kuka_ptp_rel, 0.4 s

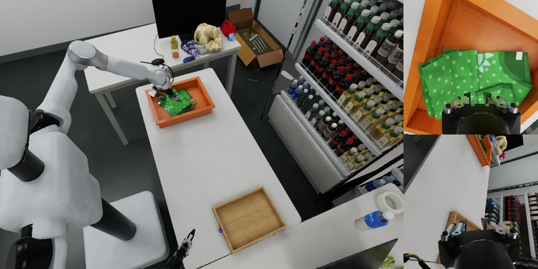R joints -112 24 75 121 -9 24 -36, 413 -265 219, 61 62 -50, 47 23 85, 33. L joints 129 29 -65 -77 34 -26 34, 559 546 64, 35 20 -91, -49 87 0, 28. Camera 403 -415 1131, 17 52 -84, 95 -32 0

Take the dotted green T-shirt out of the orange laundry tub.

R: GRIP(32.0)
L: PTP_REL {A1 0.33, A2 -0.14, A3 0.15, A4 -0.41, A5 0.12, A6 0.71, A7 -0.10}
L: GRIP(27.4)
